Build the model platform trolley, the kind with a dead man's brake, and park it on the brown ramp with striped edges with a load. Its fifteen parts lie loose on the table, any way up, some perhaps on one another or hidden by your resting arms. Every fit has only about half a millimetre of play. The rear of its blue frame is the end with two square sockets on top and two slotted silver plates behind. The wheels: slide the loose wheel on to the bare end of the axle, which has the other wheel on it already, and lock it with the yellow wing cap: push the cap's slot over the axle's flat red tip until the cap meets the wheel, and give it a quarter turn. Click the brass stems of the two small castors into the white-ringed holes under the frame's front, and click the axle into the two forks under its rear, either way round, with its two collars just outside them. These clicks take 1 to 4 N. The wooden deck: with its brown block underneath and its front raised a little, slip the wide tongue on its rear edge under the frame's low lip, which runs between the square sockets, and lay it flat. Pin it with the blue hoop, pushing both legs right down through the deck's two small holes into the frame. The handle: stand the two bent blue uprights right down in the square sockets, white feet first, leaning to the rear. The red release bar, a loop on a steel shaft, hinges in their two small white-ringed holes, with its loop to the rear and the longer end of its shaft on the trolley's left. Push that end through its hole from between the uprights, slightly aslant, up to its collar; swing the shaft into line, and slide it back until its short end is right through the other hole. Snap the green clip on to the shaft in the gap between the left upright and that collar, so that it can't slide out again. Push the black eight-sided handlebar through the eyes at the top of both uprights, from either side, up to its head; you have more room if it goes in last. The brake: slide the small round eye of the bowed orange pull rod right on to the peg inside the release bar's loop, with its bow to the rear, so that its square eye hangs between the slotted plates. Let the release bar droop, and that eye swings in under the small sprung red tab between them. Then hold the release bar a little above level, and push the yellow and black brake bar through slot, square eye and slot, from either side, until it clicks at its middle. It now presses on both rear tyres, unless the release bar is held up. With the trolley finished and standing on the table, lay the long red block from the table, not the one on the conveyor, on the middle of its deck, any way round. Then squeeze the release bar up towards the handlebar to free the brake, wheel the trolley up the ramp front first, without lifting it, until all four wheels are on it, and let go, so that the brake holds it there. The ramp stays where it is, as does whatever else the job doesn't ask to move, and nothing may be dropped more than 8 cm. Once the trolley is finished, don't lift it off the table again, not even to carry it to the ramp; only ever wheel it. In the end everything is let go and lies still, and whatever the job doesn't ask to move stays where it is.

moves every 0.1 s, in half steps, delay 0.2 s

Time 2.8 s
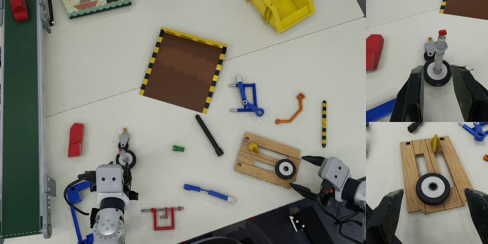C570 R563729300424547546551499586064e586696236 L466720303498547588600504500027e465716230

R513498500 L505504498
R510498501 L504504499
R506498500 L504504499
L503504499
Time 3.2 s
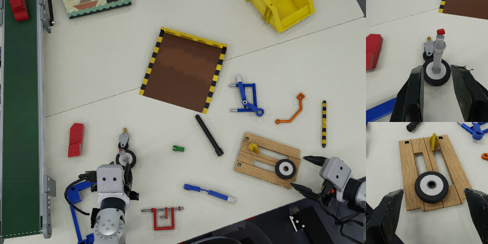C570 R564729300425547547552499585064e586696235 L466720303498547588600504500027e465716230

hold
hold
hold
hold
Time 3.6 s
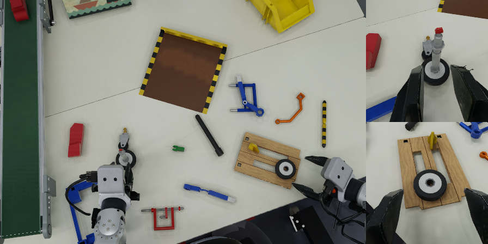C570 R565729300425547547553499585064e586696236 L466720302499548588600504500027e466716230

R482518508499498502500 L501518520
R464538517499498504500 L504534537
R462544518 L501534539
R469540510 L499522532
R476532508 L499514525
R478528509 L498512523
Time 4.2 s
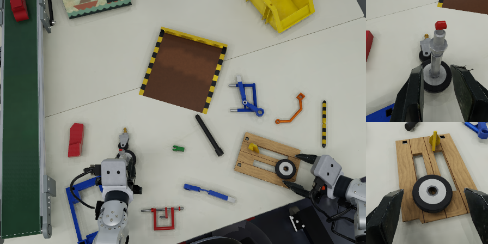C570 R559734303424546546552500585064e584699238 L467726307499549587600503500027e466716230

R485518505 L499506515
R493510502 L499498508
R496506501500498500460 L500494506503500499473
R496504501502498501460 L501494504503500499473
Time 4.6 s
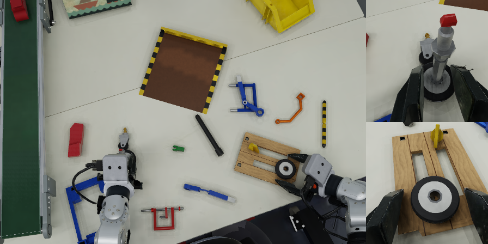C570 R557737304424547546552501585064e583701239 L467729310499549587600503500027e466716231

R496504501502498501460 L499492504502500501487
R496502501500498500460 L499492504502500501492
R496504499500498500460 L499492504502500501492
R496504499498500499460 L497496501502498501491
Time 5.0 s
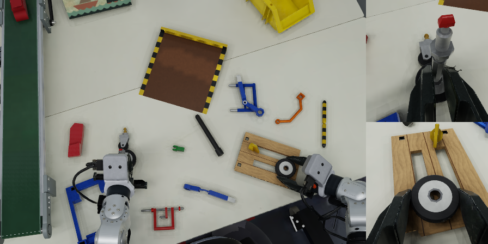C570 R557737304424546546552500586048e583701240 L467729310499549587600503500010e466716231

R498486499 L499480502
R499468497 L500462500
R500450500 L501454498
R501442504 L501454496
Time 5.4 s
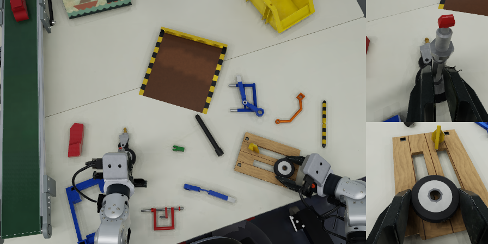C570 R556736304424547544551501586048e584700239 L467725311498548588600504501010e466716233

R501460504 L501474496
R501476504 L499492496
R503490503 L501504496
R503492503
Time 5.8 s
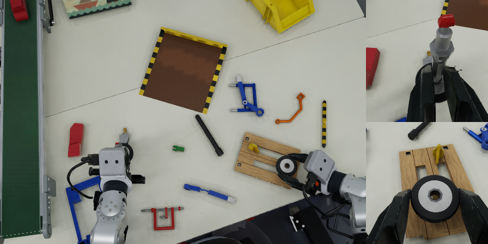C570 R556730304424547545551501586048e586698238 L466719310497548588600504501010e466715237

R503494503
R503494503
R501494503
R502496501
hold
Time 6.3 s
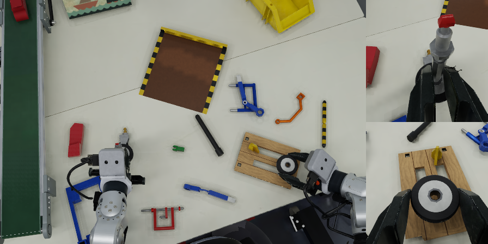C570 R556729304424546545551500586048e586698238 L467719310498548588600504501010e466715237

hold
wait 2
R472488501499492504490 L507494498496512501491
R444474501497484508490 L512488496493522502491
R426468499494480511490 L515482493491526501491
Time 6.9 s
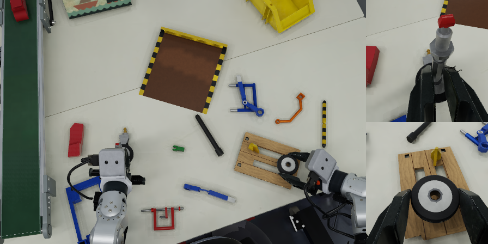C570 R556728304424546545551500586048e586697239 L467719310499549587600504499010e465714238

R422466498494480511490 L516484491491526501491
R420468497492480510490 L518484492490528503491
R422468498492478510490 L516486491490528503491
R423470496492478510490 L518490492489528502491
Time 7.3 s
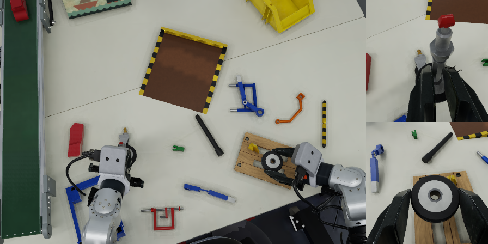C570 R545722305417543535541504591048e586697243 L469716309511553584599505484010e460711240

R423470496492478510490 L518494492489528500491
R423470496493480508490 L516494491489526500491
R423470496491480507490 L515494493489526500491e458460500
R424470494491480507490 L517492493491528501491e458454500
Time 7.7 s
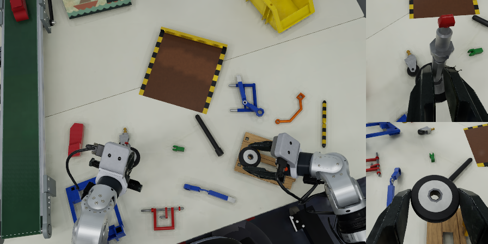C570 R529715305410538522527509596048e585698253 L472715307525559576594505465010e453704242

R425472495491478507490 L517494493492528499491
R425472495493478508490 L521494495492528499491
R425472497491478507490 L517492495492526499491
R425474497491480507490 L514494496491526501491
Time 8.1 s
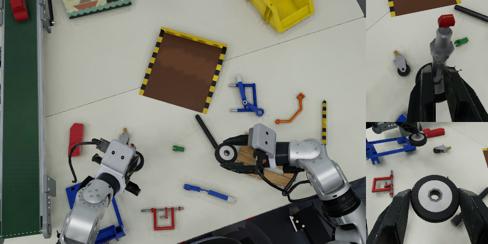C570 R516708305406534508513513598048e580698263 L475714305537565567586504449010e447697242

R425474497491480507490 L512494496491526501491
R424472498491480507490 L512494496493526502491
R426472499491480507490 L509496499495524502491
R430474499494480506490 L509496499495524502491
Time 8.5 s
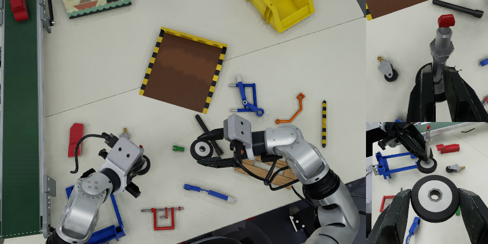C570 R503702305404528496501517599048e572698274 L479714303547569555575501434010e444691244

R441480498494482506490 L506496500495524502491
R449482499496486505490 L504496499495520502491
R464488500497490501490 L499494504497514501491
R468486499501492503490 L502498501495518502491
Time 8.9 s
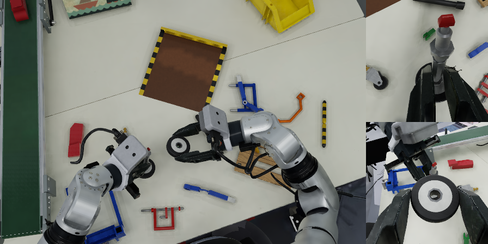C570 R493698304404524486491521597048e565697280 L482715301554572544565498424010e443687245

R473486499501492503490 L504498501495522502491
R475486499501492503490 L503498503497520503491
R481494500502494501490 L503500503497516501491
R484504497 L502498505499514502491
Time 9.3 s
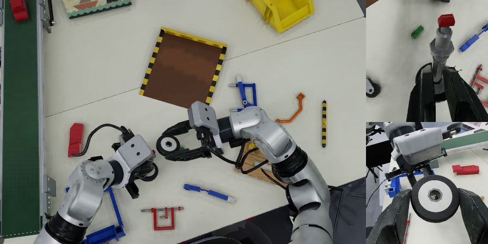C570 R488697304404522481486523596048e561696283 L484716299558575531552494415010e443685248

R487508493 L502496507499514502491
R487510493 L500496506499514502491
R489510496 L500498506499514502491
R489504496 L499494508502508501491
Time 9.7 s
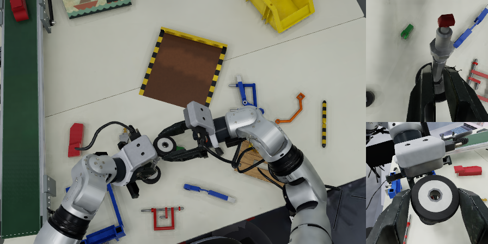C570 R487699304405522480485523596048e560696283 L485718298560577521543491410010e444683250

R492500499 L497490509
R492496497 L494486511506498500491
R492496497 L493486513506498500491
R492494497 L493486513506498500491
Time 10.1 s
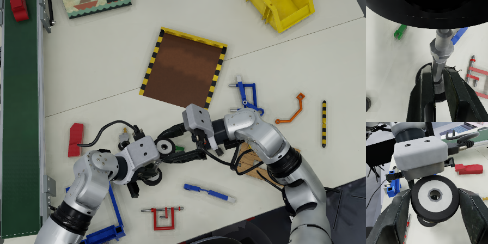C570 R487700304405522480485523596048e559697282 L486719298561578517539490409010e445683251

R492494497 L493486513506498500491
R494494500 L497486509
R496496501 L497490508
R498498499 L498494506
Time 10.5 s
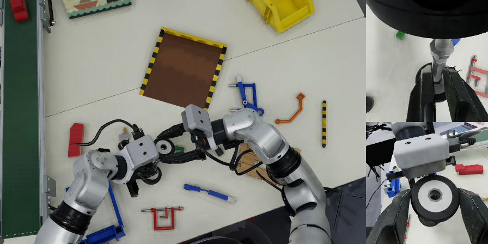C570 R486700303405522480485522596048e559697282 L485718299560577518539491409010e445683251

R498498499
hold
hold
hold
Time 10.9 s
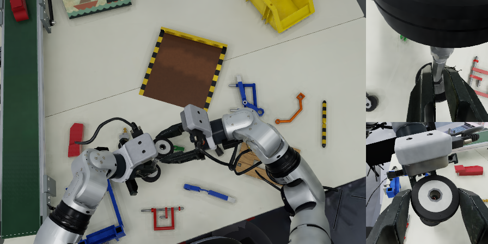C570 R486699303405522480484521596048e559697283 L485717299560577520540492409010e445683251

hold
R499502497499500502490
R495502496501502504490
R497502497
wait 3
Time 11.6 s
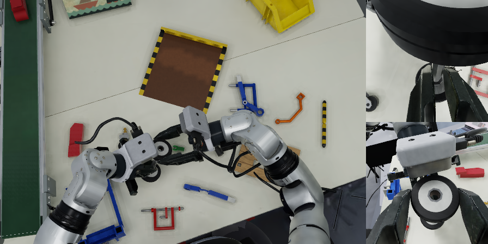C570 R485699303404521480484521596048e559698282 L485717299560577520540492409010e445683251

hold
hold
hold
hold
hold
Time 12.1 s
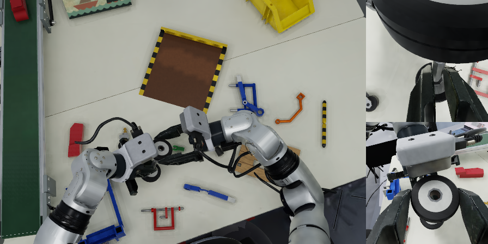C570 R485699303404520480485521597048e559698282 L485717299560577520540492409010e445683251

R502502501498498499490
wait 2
R499504497
R497508497
R495510496
R495512496
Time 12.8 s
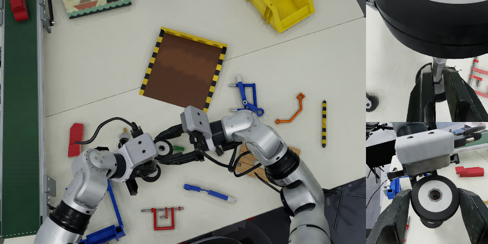C570 R485700303404520480484521596048e559698282 L485717299560577520540492409010e445683251

R495514496
R495514496
R495514496
R497514497
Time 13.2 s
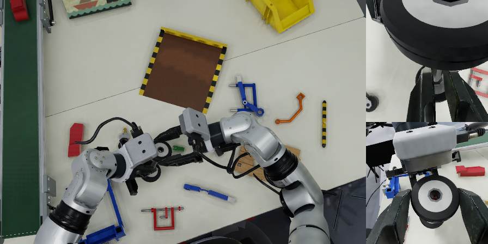C570 R485702302404520480484521596048e559699281 L485717299560577520540492409010e445683251

R497514497
R495514496
R496516494
R496520494
